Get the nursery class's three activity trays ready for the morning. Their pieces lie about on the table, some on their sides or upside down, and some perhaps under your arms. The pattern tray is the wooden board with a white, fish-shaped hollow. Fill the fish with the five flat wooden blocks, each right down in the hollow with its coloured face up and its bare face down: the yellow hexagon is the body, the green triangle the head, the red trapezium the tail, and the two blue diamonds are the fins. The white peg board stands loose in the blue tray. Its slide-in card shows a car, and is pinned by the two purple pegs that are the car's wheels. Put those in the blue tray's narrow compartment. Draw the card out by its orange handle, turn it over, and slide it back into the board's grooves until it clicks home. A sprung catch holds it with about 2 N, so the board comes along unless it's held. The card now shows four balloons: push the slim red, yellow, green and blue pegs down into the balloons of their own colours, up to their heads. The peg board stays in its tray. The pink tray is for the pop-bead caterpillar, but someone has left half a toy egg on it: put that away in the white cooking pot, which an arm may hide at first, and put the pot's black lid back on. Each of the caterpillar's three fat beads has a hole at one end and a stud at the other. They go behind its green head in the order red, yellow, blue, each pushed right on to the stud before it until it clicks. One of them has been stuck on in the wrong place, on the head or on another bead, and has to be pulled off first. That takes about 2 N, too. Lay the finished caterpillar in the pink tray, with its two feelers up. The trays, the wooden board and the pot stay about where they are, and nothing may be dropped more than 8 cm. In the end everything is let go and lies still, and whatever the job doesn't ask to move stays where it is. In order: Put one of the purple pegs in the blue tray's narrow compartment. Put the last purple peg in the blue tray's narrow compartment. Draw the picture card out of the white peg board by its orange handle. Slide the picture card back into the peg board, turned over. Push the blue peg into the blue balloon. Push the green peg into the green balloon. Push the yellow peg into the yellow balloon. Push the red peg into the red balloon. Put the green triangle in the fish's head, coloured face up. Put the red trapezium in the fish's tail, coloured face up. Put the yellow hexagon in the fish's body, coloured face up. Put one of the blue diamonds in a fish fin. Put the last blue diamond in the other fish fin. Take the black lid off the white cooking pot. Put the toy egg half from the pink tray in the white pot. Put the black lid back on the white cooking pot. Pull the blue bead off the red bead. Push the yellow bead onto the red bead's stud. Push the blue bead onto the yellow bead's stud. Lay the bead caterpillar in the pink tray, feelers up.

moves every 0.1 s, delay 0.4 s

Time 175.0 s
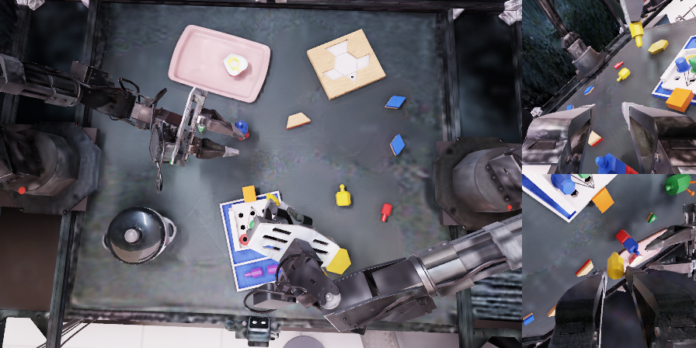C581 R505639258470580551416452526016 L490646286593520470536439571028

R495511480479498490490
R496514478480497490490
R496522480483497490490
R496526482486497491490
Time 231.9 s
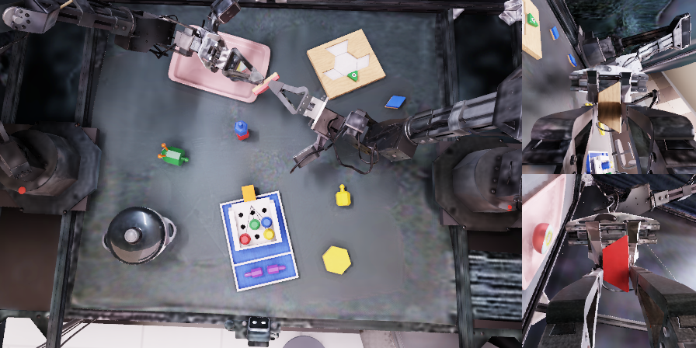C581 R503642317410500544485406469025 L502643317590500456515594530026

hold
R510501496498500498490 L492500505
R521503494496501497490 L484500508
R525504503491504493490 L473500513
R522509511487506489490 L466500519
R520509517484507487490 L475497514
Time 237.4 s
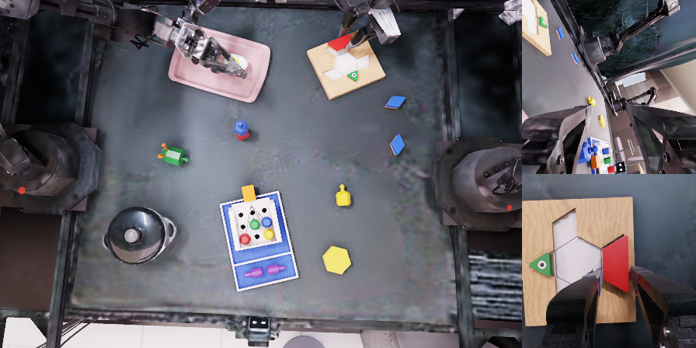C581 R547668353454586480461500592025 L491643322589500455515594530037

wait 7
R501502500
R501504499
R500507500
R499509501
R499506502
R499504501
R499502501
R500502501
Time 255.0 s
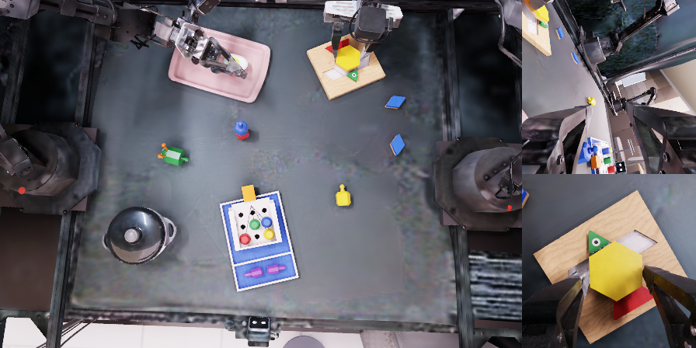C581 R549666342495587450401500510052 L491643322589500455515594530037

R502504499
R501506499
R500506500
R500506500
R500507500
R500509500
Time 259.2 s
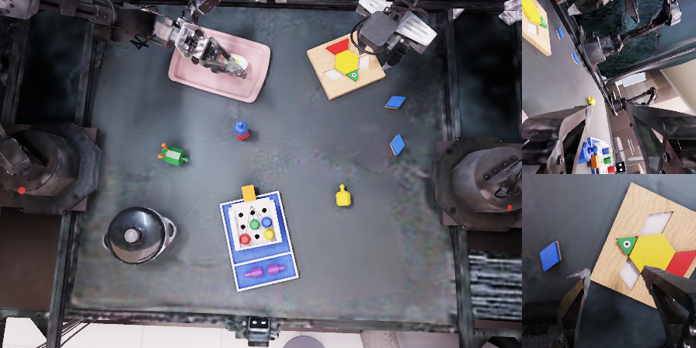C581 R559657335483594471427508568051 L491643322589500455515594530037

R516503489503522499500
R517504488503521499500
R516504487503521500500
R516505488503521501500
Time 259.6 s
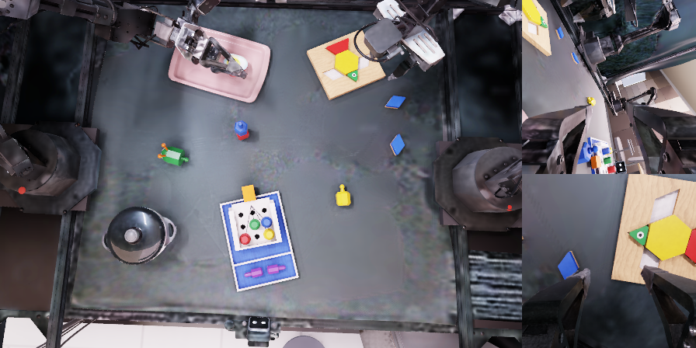C581 R564657331479596481448505585051 L491643322589500455515594530037

R517506487503522501500
R518509486502522501500
R517510487501520501500
R513509490501514500500
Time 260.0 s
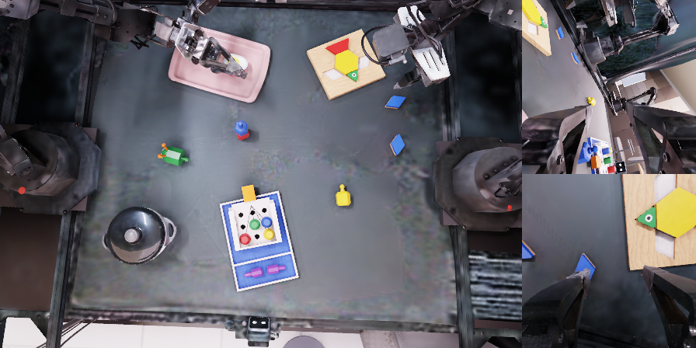C581 R569657327476597491471501596051 L491643322589500455515594530037

R511510492500511499500
R510511492499508499500
R509512492498507499500
R508511493498507499500
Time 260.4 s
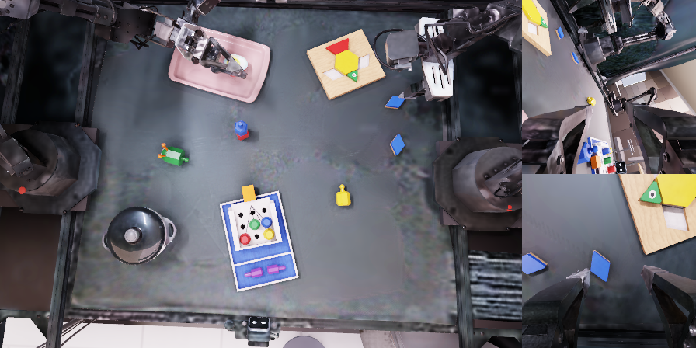C581 R573658323473596501496498600051 L491643322589500455515594530037

R508511494498507499500
R508511494498507499500
R508510494498507499500
R506508495498505499500
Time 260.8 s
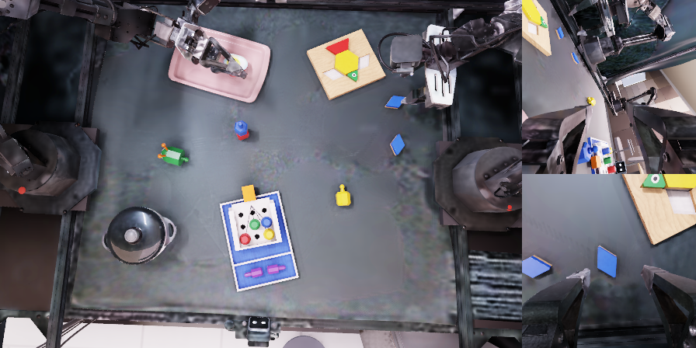C581 R576660321473596503505498600051 L491643322589500455515594530037

R505507496498502499500
R504506497
R503506498
R503506497
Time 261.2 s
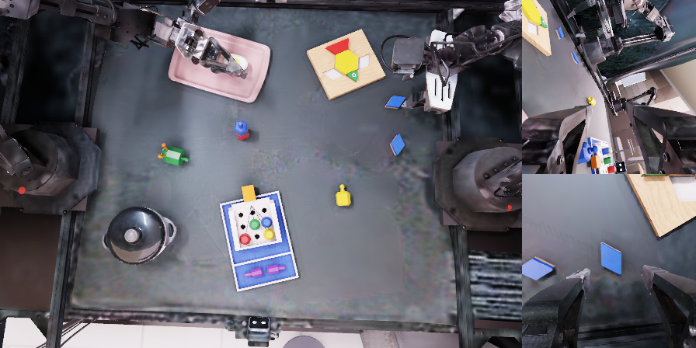C581 R577662320473596504512499599051 L491643322589500455515594530037

R503506497
R503505498
R502503498
hold
hold
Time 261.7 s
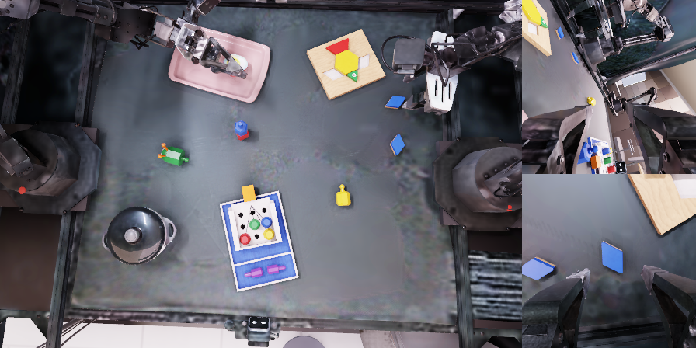C581 R578663319473596504513500599051 L491643322589500455515594530037

hold
R498515500
R496530500500498500500
R496525500
R497515499
R497510498
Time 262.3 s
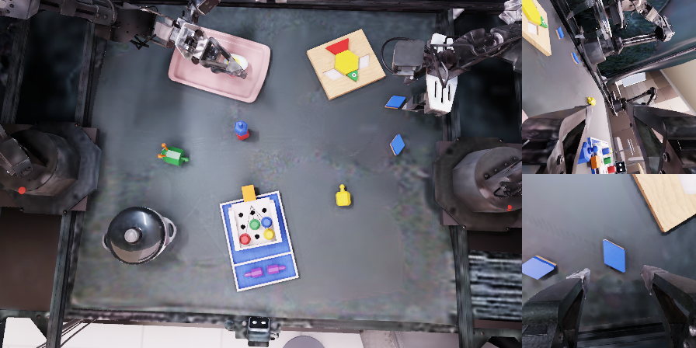C581 R578664319474596503514500599051 L491643322589500455515594530037

R497506498
R497503498
R498501499
R498500499
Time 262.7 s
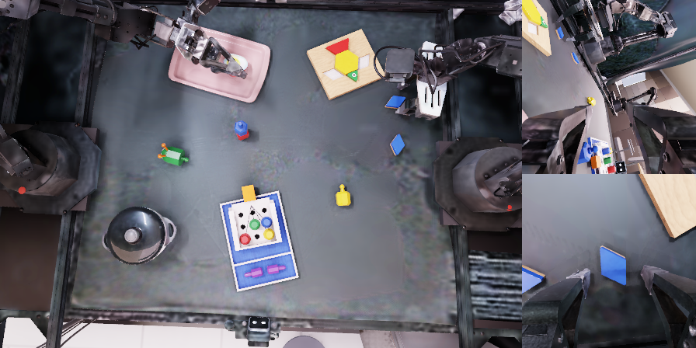C581 R578672319474596503513500599051 L491643322589500455515594530037

R498499499
R498500499
R498500499500499500492
R499500499500499500492
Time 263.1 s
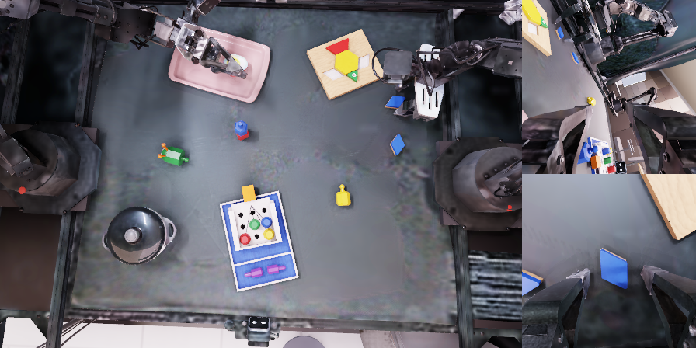C581 R578673319474596503513501599051 L491643322589500455515594530037

R500500499500500500484
R500500500500500500484
R500500500500500500484
R500500499500500500484
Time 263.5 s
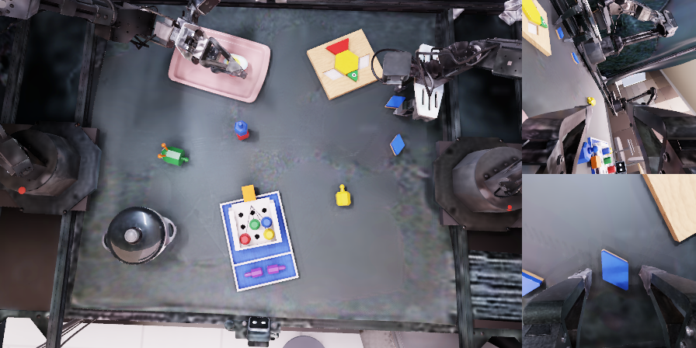C581 R577673319474596503512500599046 L491643322589500455515594530037

R500500499500500500484
R500500500500500500485
R500499500500500500492
R499499500501500500492
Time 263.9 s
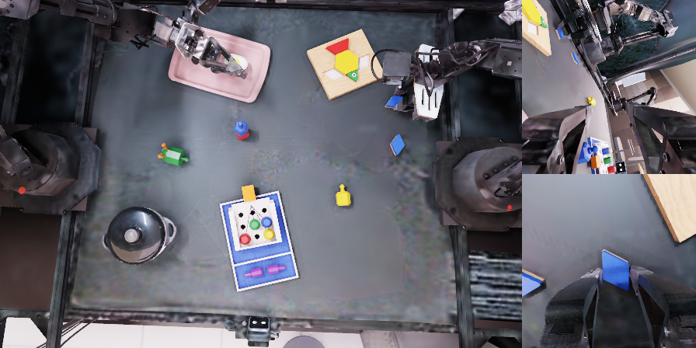C581 R577673319474596503512500599026 L491643322589500455515594530037

R499484503501499500492
R497468506502498501490
R488463520503491501490
R480466532504485501490
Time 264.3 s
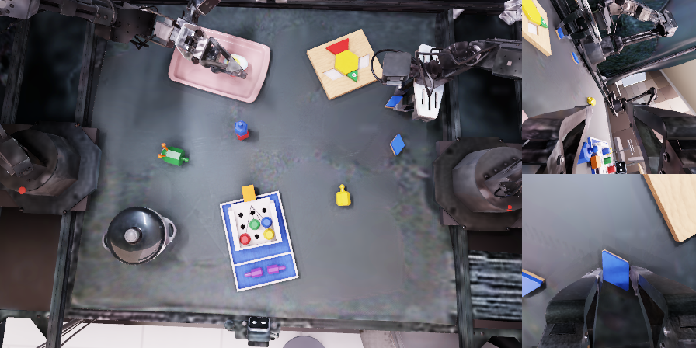C581 R577673319474596503512500599025 L491643322589500455515594530037

R477474537504481501490
R476479538503480501490
R484486527502488500490
R484487528501488500490
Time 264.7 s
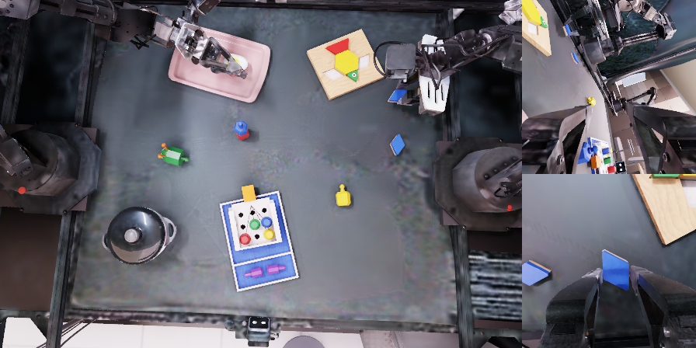C581 R575665321474596502504499600025 L491643322589500455515594530037

R481487533501484500490
R478494535500484500490
R481501532499487500490
R484504528499489499490
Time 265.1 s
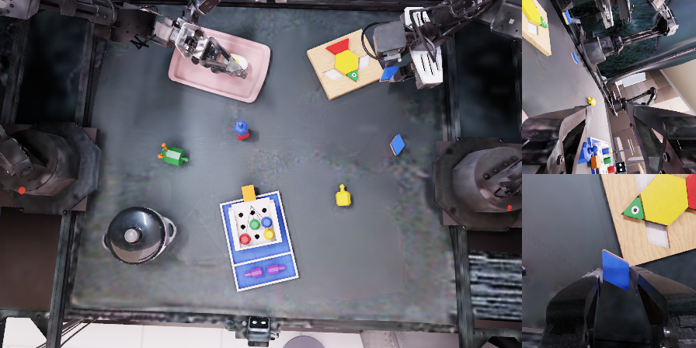C581 R568659331474596498483497598025 L491643322589500455515594530037

R488501522499493500490
R494502514500497501490
R497503508
R498504507
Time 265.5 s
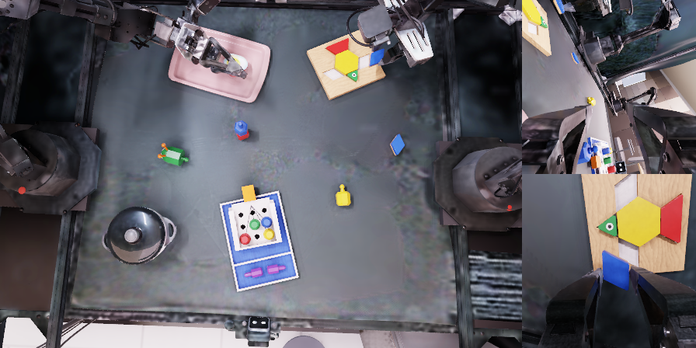C581 R561659340476597491464500593025 L491643322589500455515594530037

R499505505
R500506505
R501507503
R502505502
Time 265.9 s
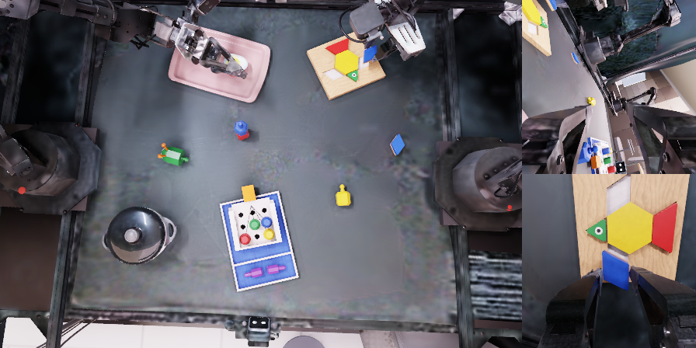C581 R559662342477597488459501591025 L491643322589500455515594530037

R502505502
R501506502
R502505502
R502501503
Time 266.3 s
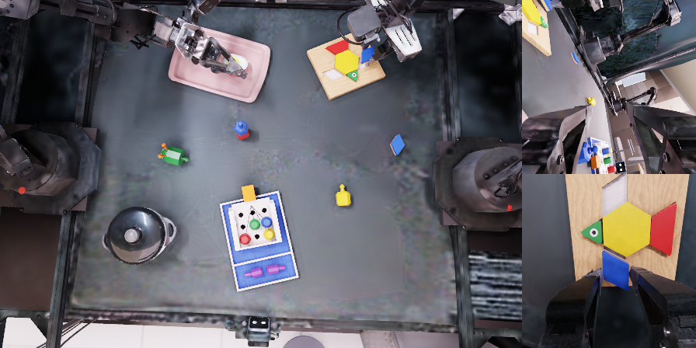C581 R559664343476596489459500591025 L491643322589500455515594530037

R502500503
R501498503
R502499502
R502498503
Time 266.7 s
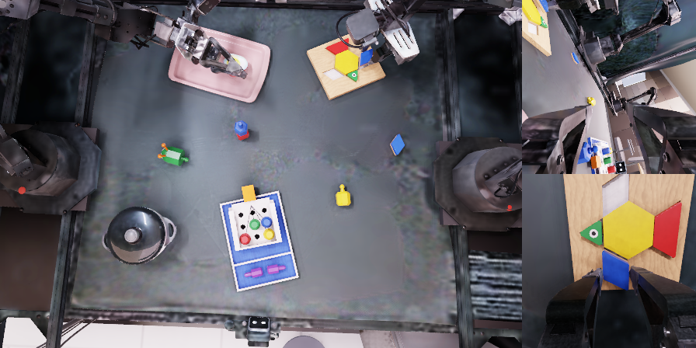C581 R559666343476596489459500591025 L491643322589500455515594530037

R502498503
R501499503
R500498501
hold
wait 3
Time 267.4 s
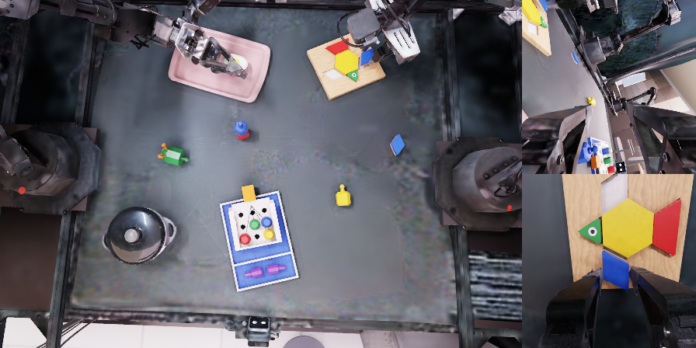C581 R559667343476596489460500592025 L491643322589500455515594530037

R500502500
R502504501
R501507499
R500508498
R499510497
R499510496
R499511497
R499511499
R499509498
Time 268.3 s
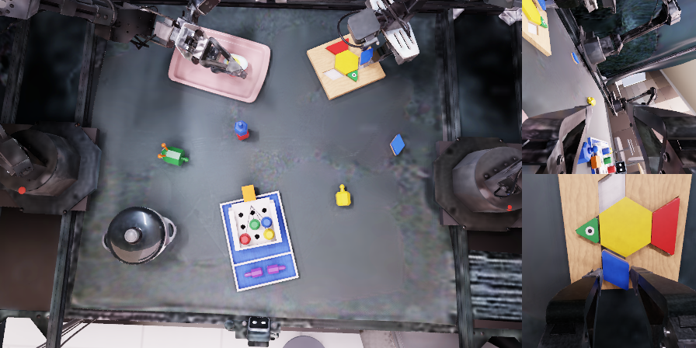C581 R559668344475596490460499592025 L491643322589500455515594530037

R499506497
R500504497
R499503497
R500503498
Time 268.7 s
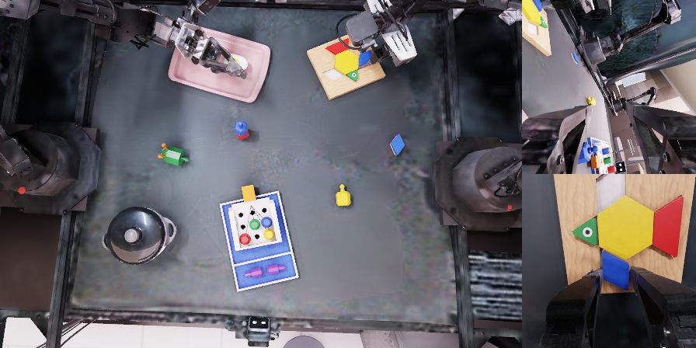C581 R559670344475596490461499592025 L491643322589500455515594530037

R500504497
R500503498
R500503497
R500503497
R500503497
R500502498
R499502499
R499502498
R500503498
R499502498
R500502498
R500503497
R500502498
R500502498
R500502498
R499502498
R500503498
R500502498
R500503498
R500502498
R500502498
R500503497499500499490
R500503498
R500503498
R500503498
R499502498
R500503498
R500503497
R500503498
R500503498
R500503497
R500502498
R500502498
R500503497
R500503497
R500503497499500499514
R500502498499500499508
R500502498
hold
R499498501
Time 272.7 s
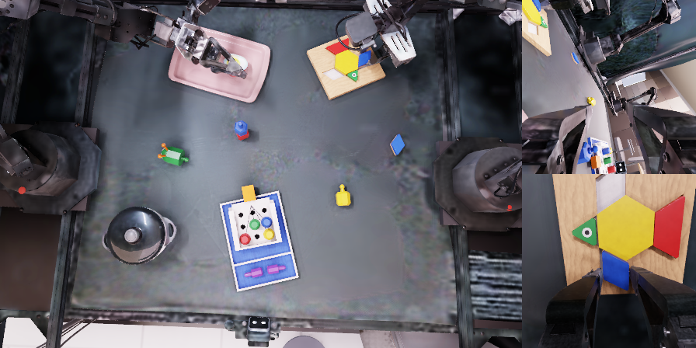C581 R559671344475596490460499592027 L491643322589500455515594530037

R498498502
R499499501
R501483503501501500500
R502467505501503500500
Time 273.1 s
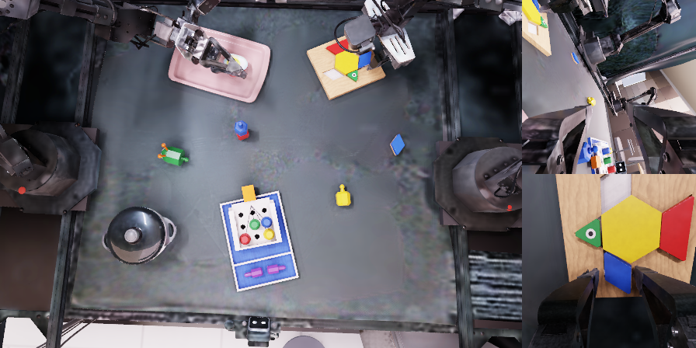C581 R559672343476596489460501592033 L491643322589500455515594530037

R504463498499509499517
R505468490497515498517
R506476485496518497510
R506482482495519497500
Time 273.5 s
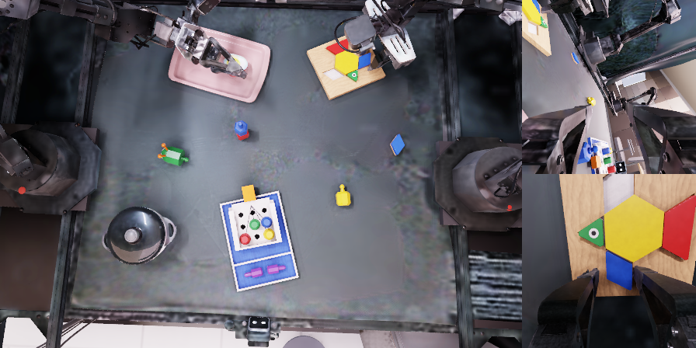C581 R560670343477597488461503592033 L491643322589500455515594530037

R507488479494518496500
R507491479493518495500
R508494480492518494500
R507495480493518493500
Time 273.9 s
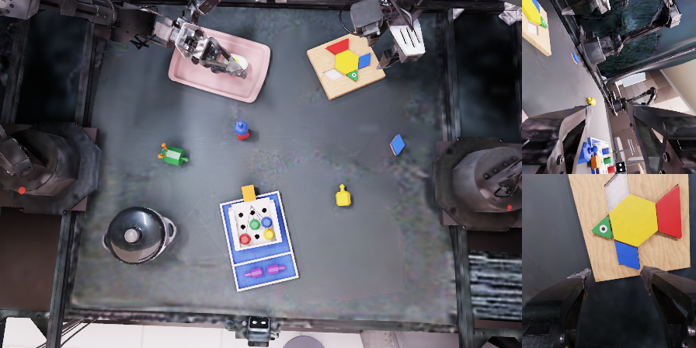C581 R562660339478597488480508598049 L491643322589500455515594530037

R507496480493517493500
R507497479493517493500
R508497480493517492500
R508497480493517492500
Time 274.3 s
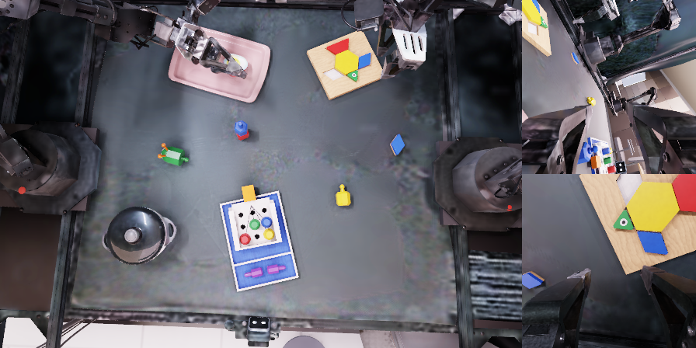C581 R564658332481597483505518598049 L491643322589500455515594530037

R507496480494517491500
R508497480494517491500
R508497480494517491500
R508497480495517491500
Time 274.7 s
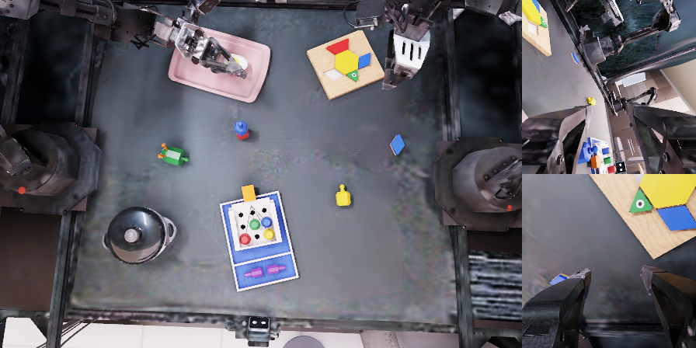C581 R566657325486597478529525592049 L491643322589500455515594530037

R508497480495517490500
R507497480495516489500
R508498479495516489500
R508498479496516488500
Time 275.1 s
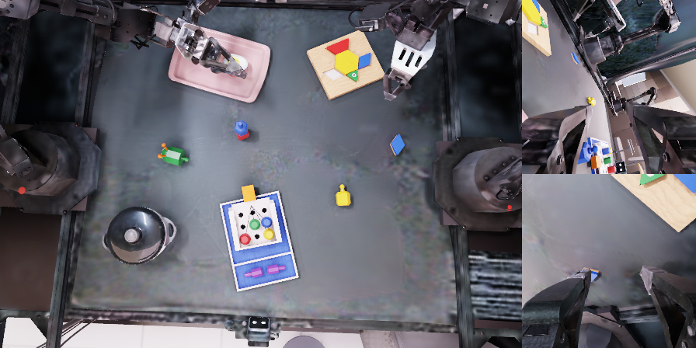C581 R568655318492596473552527581049 L491643322589500455515594530037

R509500479496515488500
R509501479496515487500
R509504478495513485500
R509507477494512484500
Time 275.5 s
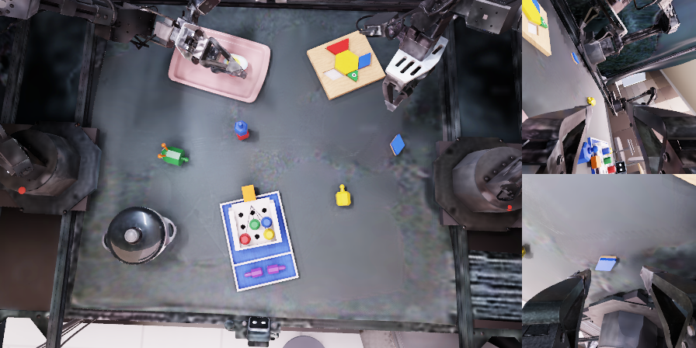C581 R571655311498595468572523565049 L491643322589500455515594530037

R510511478493509484500
R509512482494506486500
R509512485495504488500
R507509489496503491500
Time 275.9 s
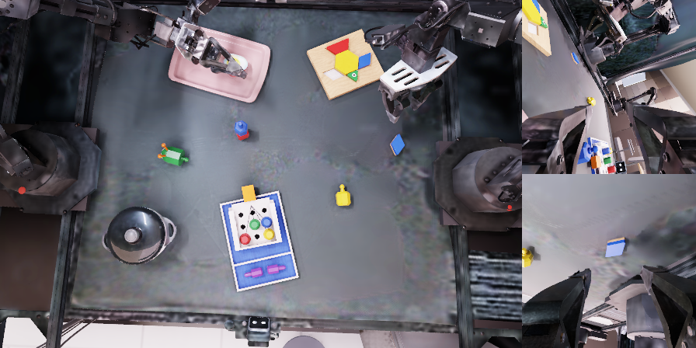C581 R573655303507592462587513548049 L491643322589500455515594530037

R505509493497501495500
R504509496
R504510496
R503510496
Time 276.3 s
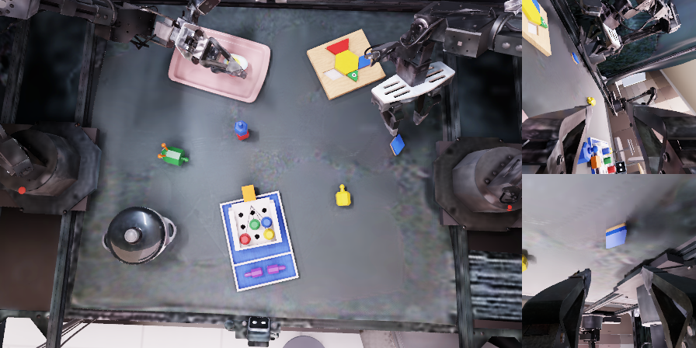C581 R575658298517588456592502540049 L491643322589500455515594530037

R503510496
R503510496
R503507497
R503505497
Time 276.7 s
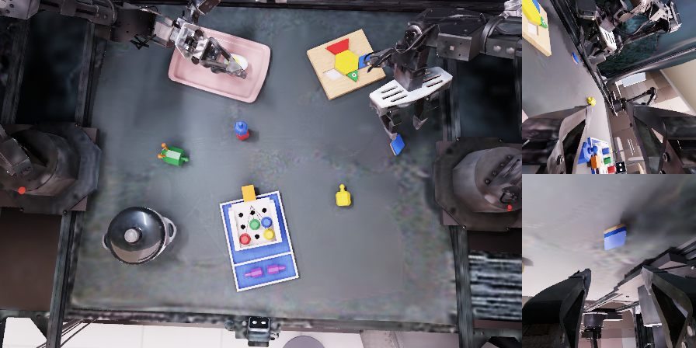C581 R576660296519587454592500539049 L491643322589500455515594530037

R502503498
R502502498
R503502498
R502502498
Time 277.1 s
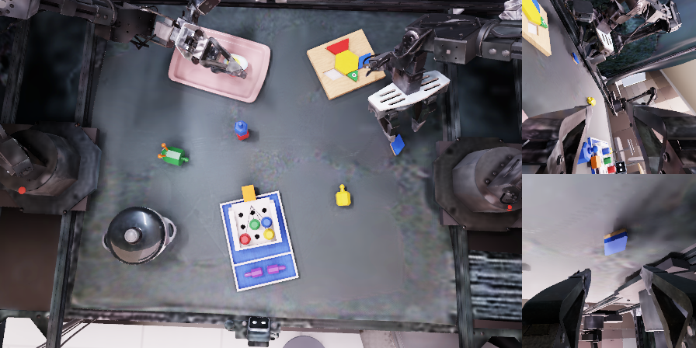C581 R576663296519587454592500539049 L491643322589500455515594530037

R501502499
R501501499
hold
hold
hold
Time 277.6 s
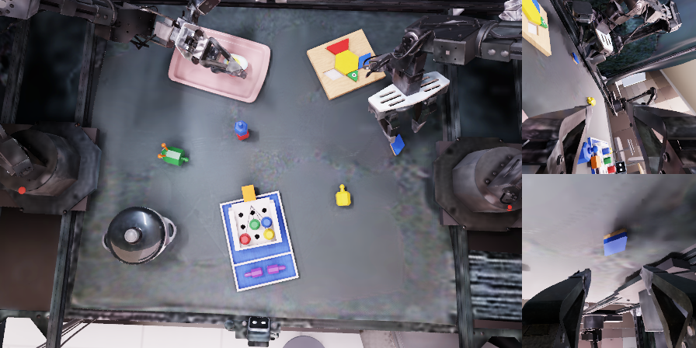C581 R576663295520587454592500539049 L491643322589500455515594530037

hold
R502513497 L485499503500498500500
R503525495501500501500 L471499505500496500500
R503524495 L470498506501496500500
R502517496 L467497507501494500500
R501512497 L463497505500494500500
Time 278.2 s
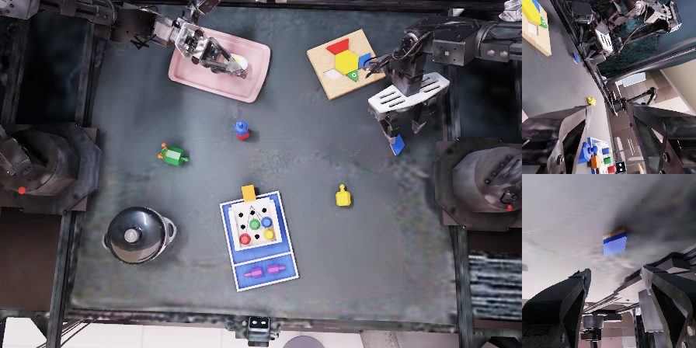C581 R577664295520586454592500539049 L491644322589500455515594530037

R500508497 L469498504500494500500
R500504498 L482499503500497500500
R501502499 L493501500
L497500498
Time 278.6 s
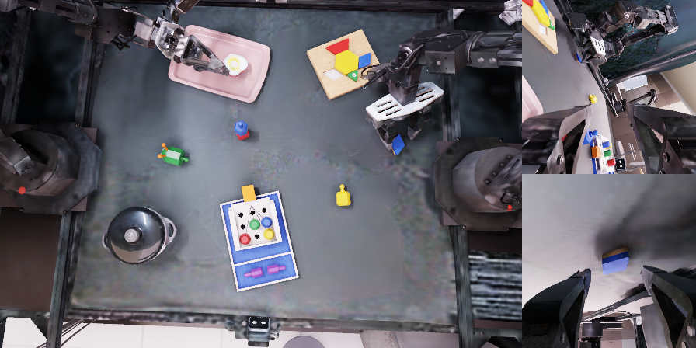C581 R577671294519587454592500539049 L481643324592500460513594531037

L497500499
L497500499
L497500499
R500500500499501500492
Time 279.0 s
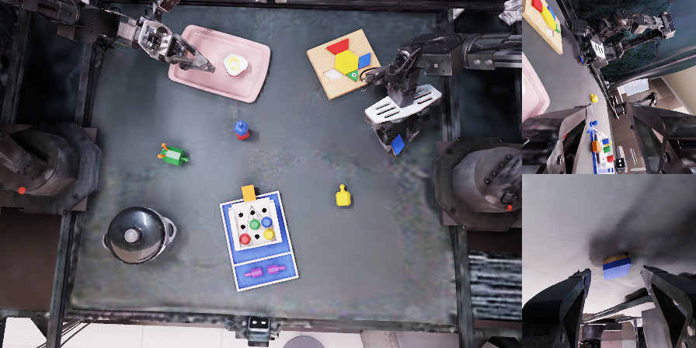C581 R577672293519587454592500539049 L475643325593500463512594531037

R500500500500501500492
R500500501500501500484
R500500500500500500484
R500500501500500500484
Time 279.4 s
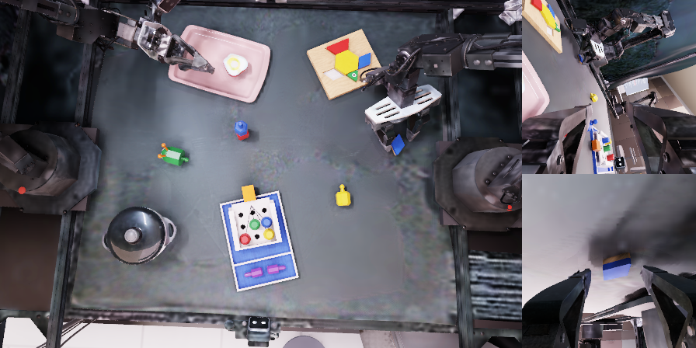C581 R577672293519587454592500539048 L475643325593500463512594531037

R500500500500500500484
R500500501500500500484
R500500500500500500485
R500500501500500500492
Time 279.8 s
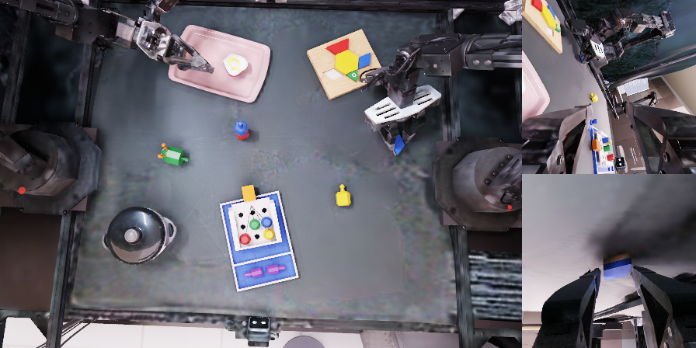C581 R577673293519587454592500539028 L475643325593500463512594531037

R500500501500500500492
R500500500500500500492
hold
hold
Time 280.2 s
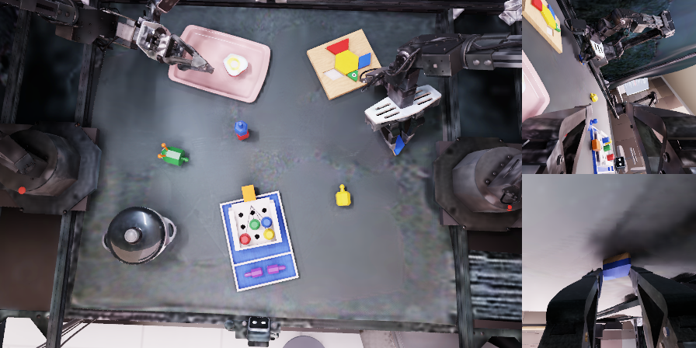C581 R577673293519587454592500539025 L475643325593500463512594531037

hold
R497485504501496502490
R495471507503493503490
R490469512505486506490
R485476516506482508490
R482482517506478507490
R481485518506478507490
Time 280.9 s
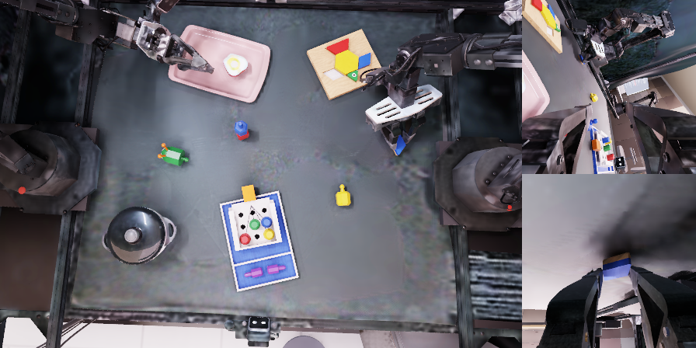C581 R578670293520586454591501541025 L475643325593500463512594531037

R481488519506477506490
R480489519506477505490
R480490519505477503490
R480491519504477502490
